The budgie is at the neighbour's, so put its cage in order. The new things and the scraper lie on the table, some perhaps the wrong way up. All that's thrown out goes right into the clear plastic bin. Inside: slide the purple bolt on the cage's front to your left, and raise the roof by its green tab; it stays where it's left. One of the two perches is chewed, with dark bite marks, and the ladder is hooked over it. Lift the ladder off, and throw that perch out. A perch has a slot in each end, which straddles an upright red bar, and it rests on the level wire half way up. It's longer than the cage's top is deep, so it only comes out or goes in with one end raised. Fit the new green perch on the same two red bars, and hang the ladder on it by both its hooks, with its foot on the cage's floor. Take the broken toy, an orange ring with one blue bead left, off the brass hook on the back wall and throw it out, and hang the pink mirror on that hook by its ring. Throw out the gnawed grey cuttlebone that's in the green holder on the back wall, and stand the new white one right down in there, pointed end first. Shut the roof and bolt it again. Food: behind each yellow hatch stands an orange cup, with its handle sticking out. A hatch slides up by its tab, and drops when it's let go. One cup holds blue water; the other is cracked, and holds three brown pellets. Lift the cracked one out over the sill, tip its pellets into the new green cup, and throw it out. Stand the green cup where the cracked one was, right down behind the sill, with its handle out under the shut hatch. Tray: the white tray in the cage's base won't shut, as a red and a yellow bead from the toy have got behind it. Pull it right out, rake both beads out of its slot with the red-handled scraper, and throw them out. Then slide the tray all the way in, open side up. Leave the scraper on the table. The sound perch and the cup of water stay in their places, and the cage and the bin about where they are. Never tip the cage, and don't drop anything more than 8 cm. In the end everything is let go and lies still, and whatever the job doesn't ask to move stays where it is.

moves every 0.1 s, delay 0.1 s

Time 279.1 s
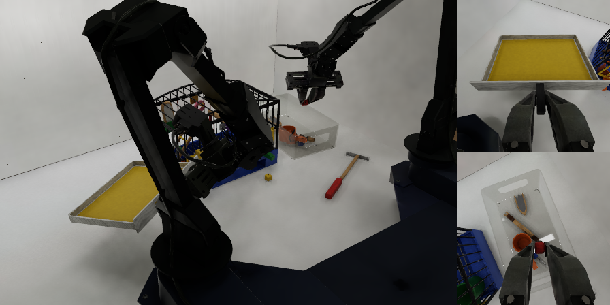C530 R553635561486586549598506517014 L480629435433568530540500592012

R487511533497506498490
R489513528498505498490
R492513520499503499490
R493512515499502500490
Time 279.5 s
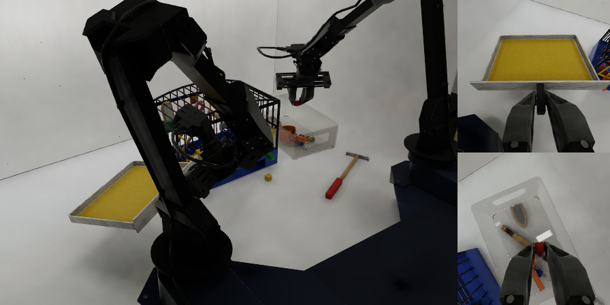C530 R550641571493589546599503510014 L480629435433568530540500592012

R495513513
R495514511
R494517510
R496517510
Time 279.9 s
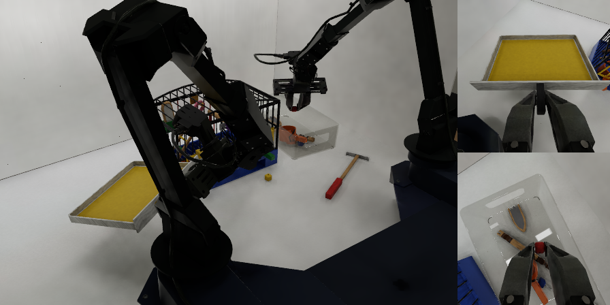C530 R549647574494590544600503508014 L480629435433568530540500592012

R496512508
R496509507
R495508506
R496508506
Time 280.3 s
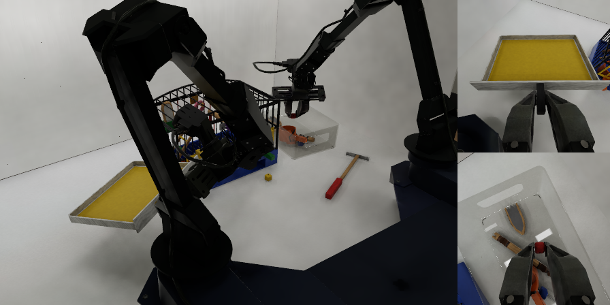C530 R549653575494590544600502508014 L480629435433568530540500592012

R497506506
R497504506
R496505505
R496504506
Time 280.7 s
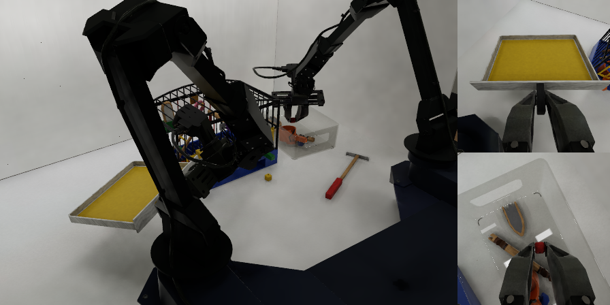C530 R549657576494590544600502509014 L480629435433568530540500592012

R496502505
R497499504
R496497505
R497497504501500501514
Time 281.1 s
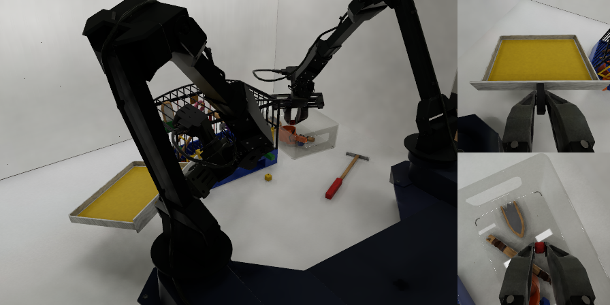C530 R549659576494589544600502509014 L480629435433568530540500592012

R497497503501500501514
R497496503501500501511
R496495503
R496496503
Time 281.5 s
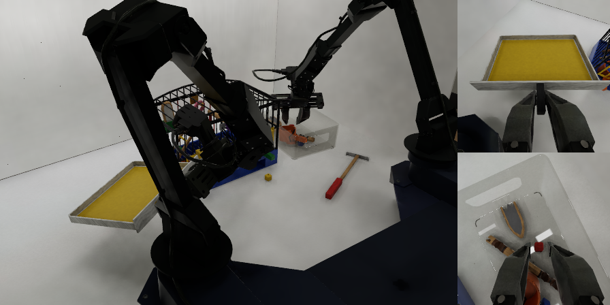C530 R548659576494589544600503508027 L480629435433568530540500592012

R497497502
R499498501
R499498501
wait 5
R501475494
R502451488
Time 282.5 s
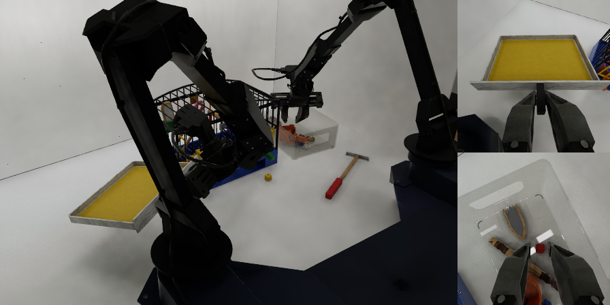C530 R548657577493589545600503509027 L480629435433568530540500592012

R502446485501500500500
R502457482
R502474479500498500500
R503484478501497500500
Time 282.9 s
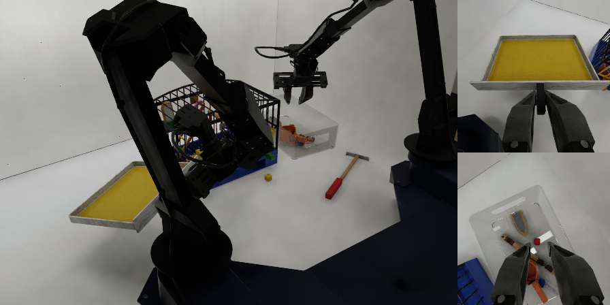C530 R549641574493588547600504508027 L480629435433568530540500592012

R504491475502496500500
R504494473502495501500
R507496466503493501500
R509496460503492501500
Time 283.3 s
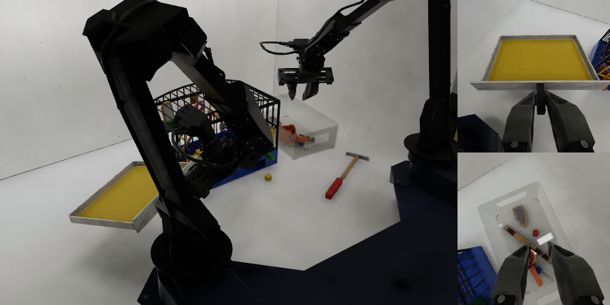C530 R551635566489586550599505513027 L480629435433568530540500592012

R507498467502493500500
R506502464501493500506
R506504460501492500506
R505504454502491500500
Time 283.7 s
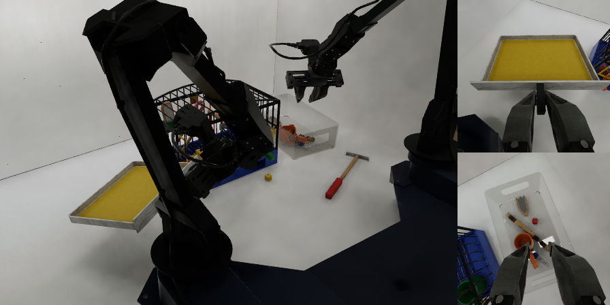C530 R554633555483584552598507521031 L480629435433568530540500592012

R503505467501493499500
R499508466501493498500
R498512461500494497500
R495513454501492497500
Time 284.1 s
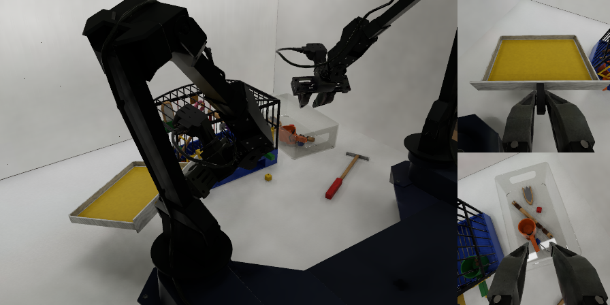C530 R554632546479582553596507526032 L480629435433568530540500592012

R497511467500493497500
R496513469501494496500
R495518465501495495500
R491520458502494494500
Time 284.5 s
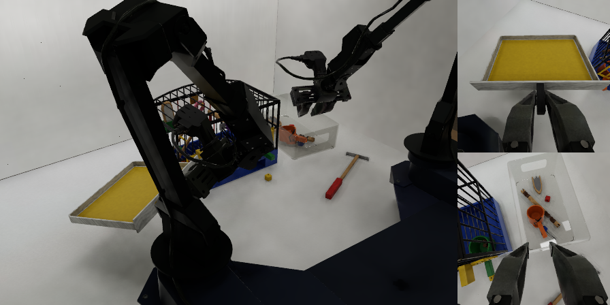C530 R550634534476580554594506533032 L480629435433568530540500592012

R490521457503492494506
R490522459504492495506
R491521463504492496500
R487518465505492497500
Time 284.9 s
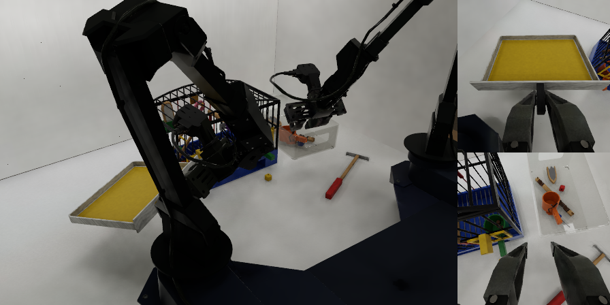C530 R545637522473578556592504539037 L480629435433568530540500592012

R483517467505492498500
R479517467506491500500
R486513477504494499500
R485513481505494500500
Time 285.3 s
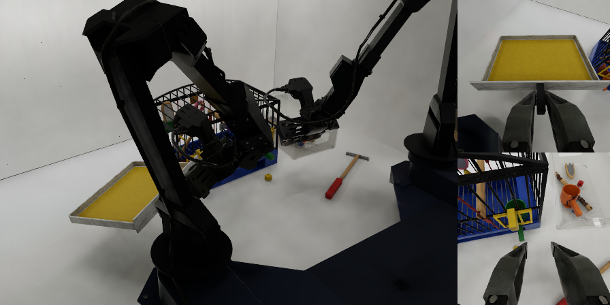C530 R537641511466574558588503547037 L480629435433568530540500592012

R484514484505495501500
R483515483505495500500
R486513486505495500500
R490511489504496500500
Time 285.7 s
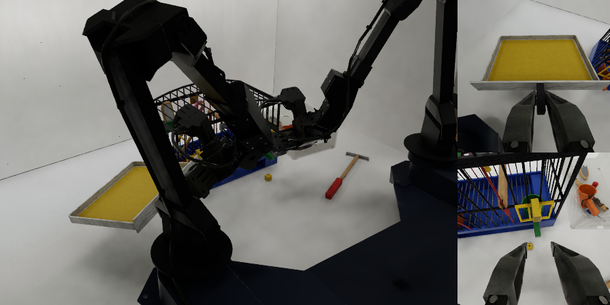C530 R530644505461570560585503552037 L480629435433568530540500592012

R494511491503497499500
R495511494502497499500
R499513497
R500513500
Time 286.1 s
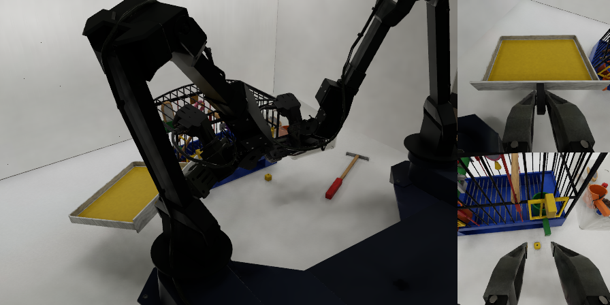C530 R527646503458568560584504555037 L480629435433568530540500592012

R501512500
R502512501
R503513503
R504511503
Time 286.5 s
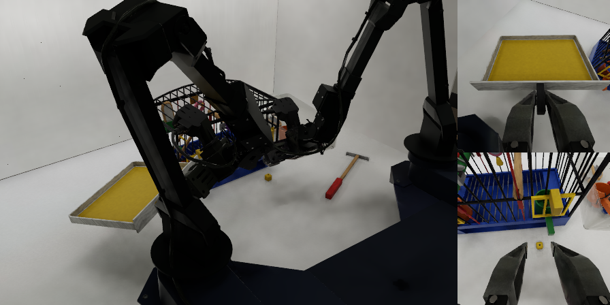C530 R526648503457568559583504556037 L480629435433568530540500592012

R504508503
R505506502
R505505502
R505505503
R506505503
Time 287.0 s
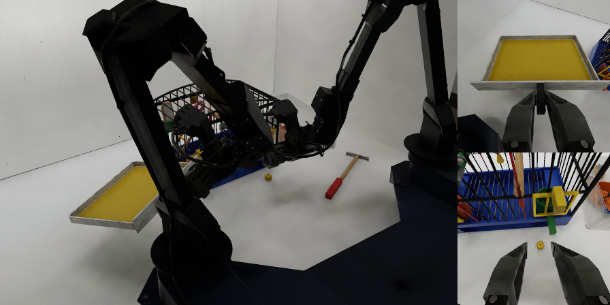C530 R526649503457568559582503556037 L480629435433568530540500592012

R504504502
R503503501
R503502501
R502501500
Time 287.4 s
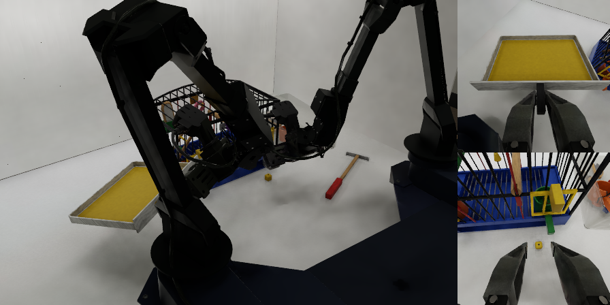C530 R527650504458568560583502556037 L480629435433568530540500592012

R502502500
R502501500
R502501500
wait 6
R501511502501497499500
R502520504501495499500
R504521505500494498500
R498516505500495499500
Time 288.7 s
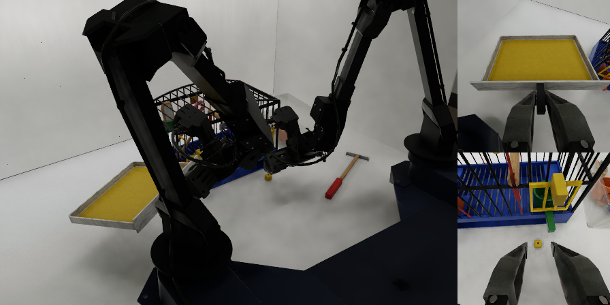C530 R528655504456568558581501559037 L480629435433568530540500592012

R494513504500496500500
R493512503501496501500
R492509504
R491506504
